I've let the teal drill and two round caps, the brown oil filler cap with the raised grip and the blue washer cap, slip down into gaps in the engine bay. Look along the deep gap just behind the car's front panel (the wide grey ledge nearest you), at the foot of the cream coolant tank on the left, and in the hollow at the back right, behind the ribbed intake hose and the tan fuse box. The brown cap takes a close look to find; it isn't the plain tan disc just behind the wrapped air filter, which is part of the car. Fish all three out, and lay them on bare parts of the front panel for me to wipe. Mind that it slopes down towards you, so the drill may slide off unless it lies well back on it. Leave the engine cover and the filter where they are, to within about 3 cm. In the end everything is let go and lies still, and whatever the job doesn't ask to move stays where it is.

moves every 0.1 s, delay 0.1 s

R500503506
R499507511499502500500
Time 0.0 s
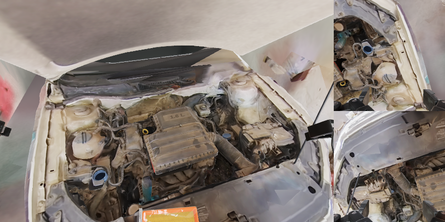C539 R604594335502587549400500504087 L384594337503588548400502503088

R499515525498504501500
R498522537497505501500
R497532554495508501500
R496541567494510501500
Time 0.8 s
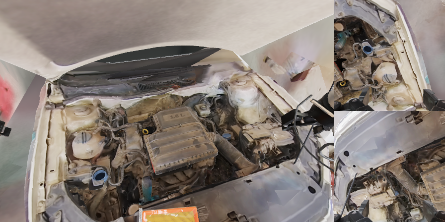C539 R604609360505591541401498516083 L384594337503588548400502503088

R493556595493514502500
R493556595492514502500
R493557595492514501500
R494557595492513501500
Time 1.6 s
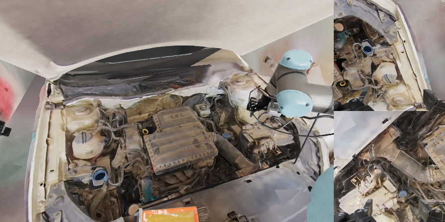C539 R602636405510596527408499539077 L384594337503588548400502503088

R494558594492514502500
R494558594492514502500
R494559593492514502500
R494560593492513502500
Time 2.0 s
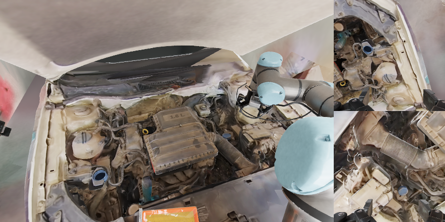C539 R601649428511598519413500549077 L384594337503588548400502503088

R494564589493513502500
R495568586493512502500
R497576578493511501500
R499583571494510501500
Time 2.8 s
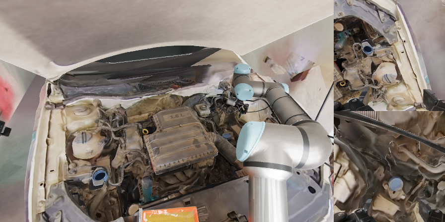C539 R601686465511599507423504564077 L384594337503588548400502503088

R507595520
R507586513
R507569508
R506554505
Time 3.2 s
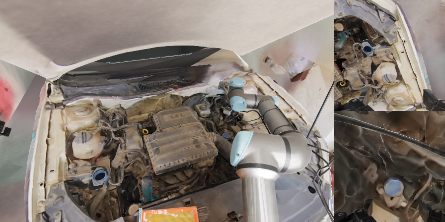C539 R603708469510599506424504565077 L384594337503588548400502503088

R504536503
R503522502
R502512501
R501506501
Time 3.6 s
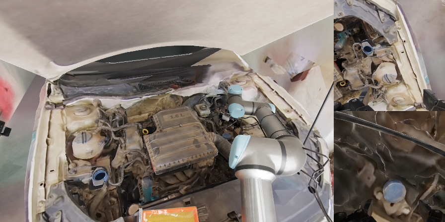C539 R603716470510599506424504565077 L384594337503588548400502503088

R501503501
R501502500
hold
hold
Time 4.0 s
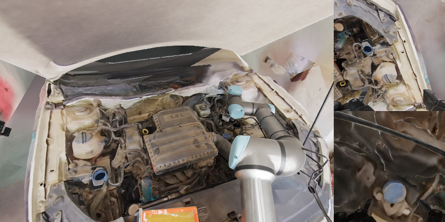C539 R604716470510599506424504565077 L384594337503588548400502503088

hold
hold
hold
hold
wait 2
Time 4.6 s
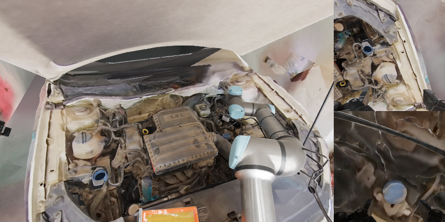C539 R604717470510599506424504565077 L384594337503588548400502503088

hold
R500498501
R501505503500498499500
R501511504500496499500
R503527507501492499500
R503544509501489499500
R505554510501490499500
R506560509501491499500
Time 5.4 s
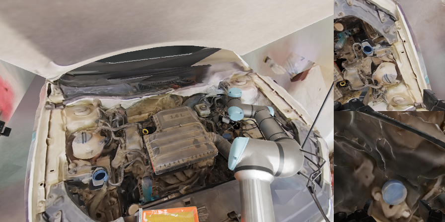C539 R604723471511599507420504560077 L384594337503588548400502503088

R506555507500494499500
R505547505500497500500
R504538503
R503531502
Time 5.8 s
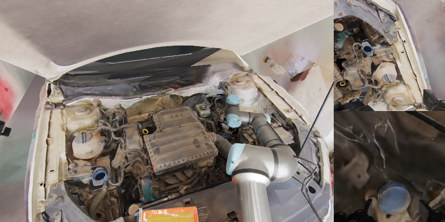C539 R606735473511599508418504556077 L384594337503588548400502503088

R502522501
R501515501
R501509501500500500460
R501505500500500500460
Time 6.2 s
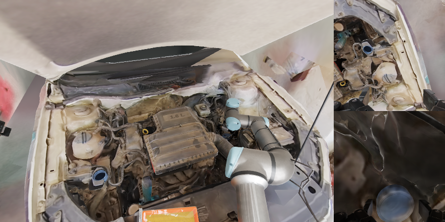C539 R606740474511599508418504556077 L384594337503588548400502503088

R501504500500500500460
R500503499
R500503499500500500460
R500503499500500500460
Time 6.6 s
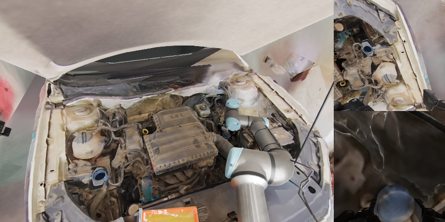C539 R606740474511599509418504556063 L384594337503588548400502503088

R500503499500500500460
R500502498499500500460
R500502498
R500502498
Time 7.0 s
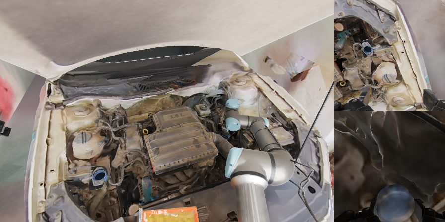C539 R606740474511599509417504556063 L384594337503588548400502503088

R500502498
R500502498
R500502498
R500502498
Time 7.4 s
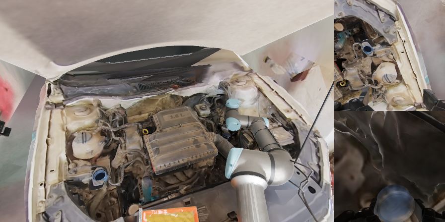C539 R606740474511599509417504556063 L384594337503588548400502503088

R500502498
R500502498
R500502498
R499497498
R499492497
R497481496
R496471495
R495451496
R493435496
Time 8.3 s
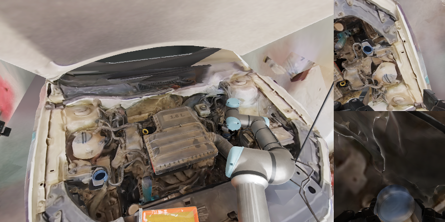C539 R606737473511599508418504556063 L384594337503588548400502503088

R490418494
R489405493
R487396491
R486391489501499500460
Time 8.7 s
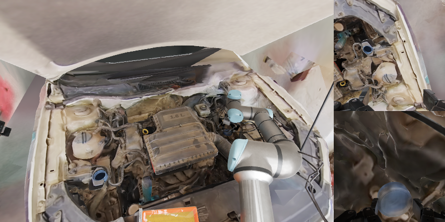C539 R604718471511599508418504556054 L384594337503588548400502503088

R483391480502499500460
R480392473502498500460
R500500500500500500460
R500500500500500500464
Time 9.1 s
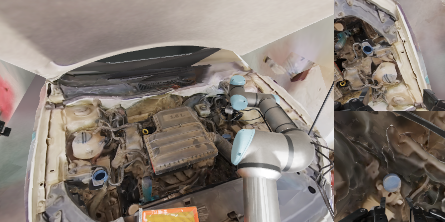C539 R601694467511599509417504556021 L384594337503588548400502503088

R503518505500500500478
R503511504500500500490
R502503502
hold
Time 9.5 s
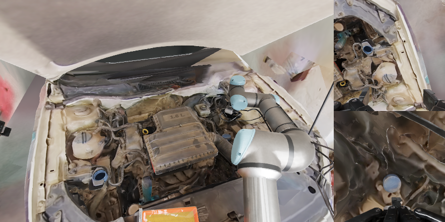C539 R602699468510599508417504556000 L384594337503588548400502503088

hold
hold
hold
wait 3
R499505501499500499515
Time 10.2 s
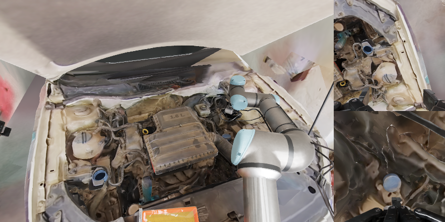C539 R602699469510599509417504556000 L384594337503588548400502503088

R499511502499500498515
R499522503497499496540
R497532505496499495540
R497540505496498494540
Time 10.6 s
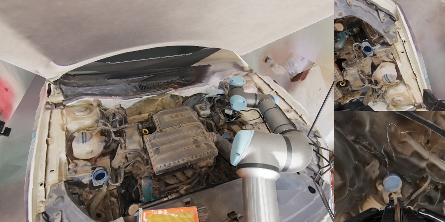C539 R602702469512599507417506555015 L384594337503588548400502503088

R498546506496498494540
R501551505497499496540
R503554504497499497534
R505557503498500498527
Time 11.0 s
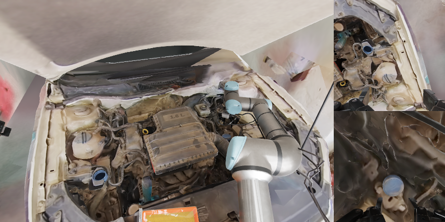C539 R602713471516599504417511554053 L384594337503588548400502503088

R507558502499500499520
R507556502500500499511
R508553502
R509549502
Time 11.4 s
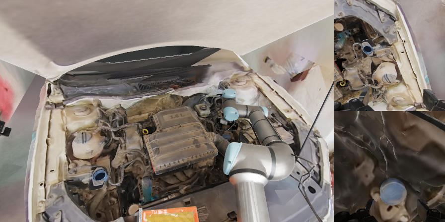C539 R603727471517598503417513554073 L384594337503588548400502503088

R508545502
R507537502
R506530501
R505524501
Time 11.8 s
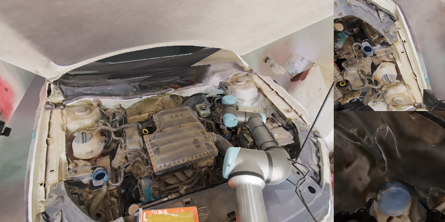C539 R605737472517598504417513554073 L384594337503588548400502503088

R504520501
R503514501
R502509500
R501505500500500500460
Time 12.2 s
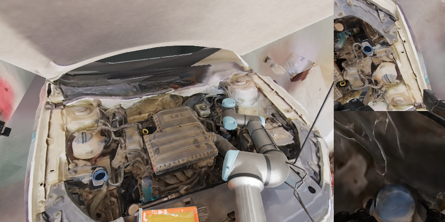C539 R606741472517598504417513554073 L384594337503588548400502503088

R501503500500500500460
R501502500500500500460
hold
R500501500500500500460
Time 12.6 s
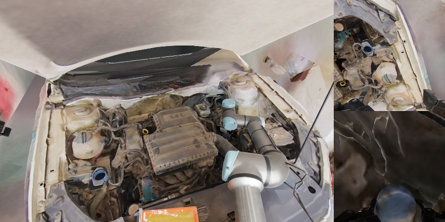C539 R606741472517598504417513554062 L384594337503588548400502503088

R500501500500500500460
R500501500500500500460
hold
R500495500
R500490499
R499479500
R499469500
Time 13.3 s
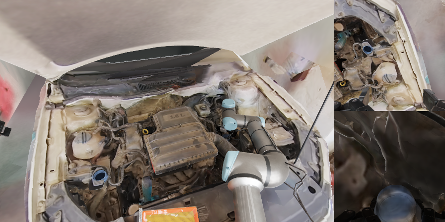C539 R606741472517598503417513554062 L384594337503588548400502503088

R498449501
R497434501
R497416501
R496403501
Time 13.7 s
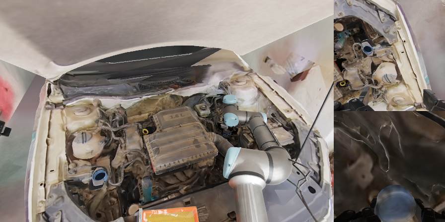C539 R606729472517598503417513554062 L384594337503588548400502503088

R494394500
R493389498
R491387489501499500490
R489388480502498501490
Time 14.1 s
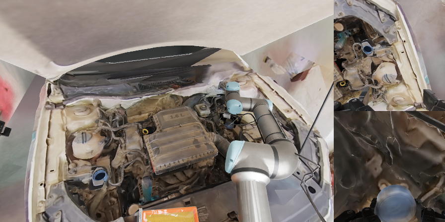C539 R605705471517598503417513554062 L384594337503588548400502503088

R484397461504496501490
R481407444505495502490
R477425427508494502490
R474441412509493503490
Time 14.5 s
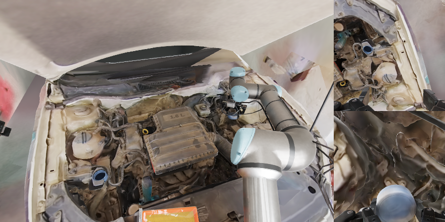C539 R602682463516598507415510552062 L384594337503588548400502503088

R472459402510493503490
R471472395510492504490
R472482392510492504490
R472488390510492504490
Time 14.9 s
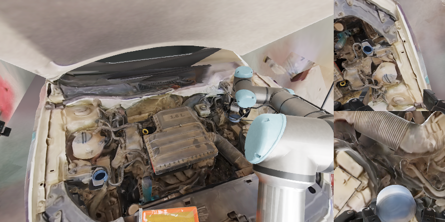C539 R595673440513598515412504547062 L384594337503588548400502503088

R472492390510492504490
R472494390511492503490
R472496390511492503490
R473497390511492503490
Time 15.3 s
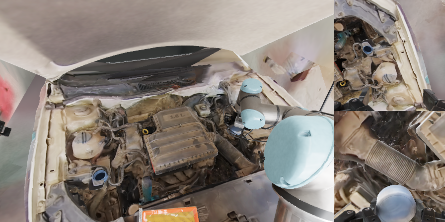C539 R588671414508597524409498541062 L384594337503588548400502503088

R473498390511492504490
R473499390510492504490
R472501391510492504490
R472502391510491504490
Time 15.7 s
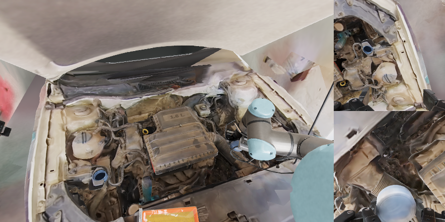C539 R582671388503594533407491535062 L384594337503588548400502503088

R472503391511491504490
R472504391511491503490
R473510395510492503490
R473515399510492503490
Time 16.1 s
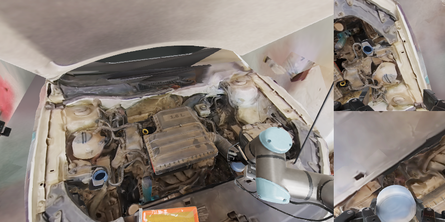C539 R575672362498591541405486527062 L384594337503588548400502503088

R476530415509494503490
R478543430507495503490
R483551452505496502490
R487555470504497501490
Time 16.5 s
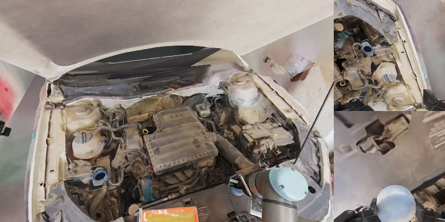C539 R569679342494588547404482521062 L384594337503588548400502503088

R491548484
R494540492
R496531497
R497525499
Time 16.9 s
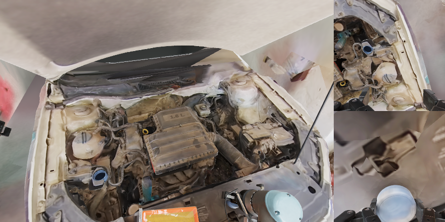C539 R568691339493587548404481519062 L384594337503588548400502503088

R498517499
R498511499
R498506499
R499503499
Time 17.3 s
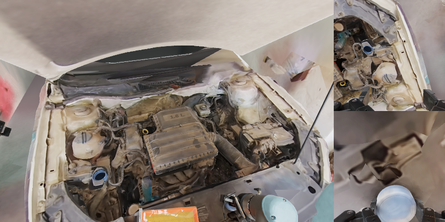C539 R567695339493587548404481519062 L384594337503588548400502503088

hold
hold
hold
hold
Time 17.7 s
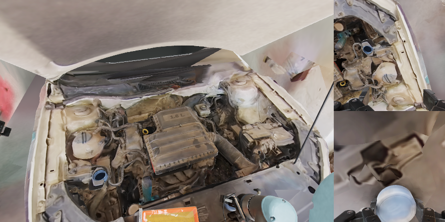C539 R567695339493587549404481519062 L384594337503588548400502503088

hold
R499500500499500500514
R499499500500500500513
R499499500500500500513
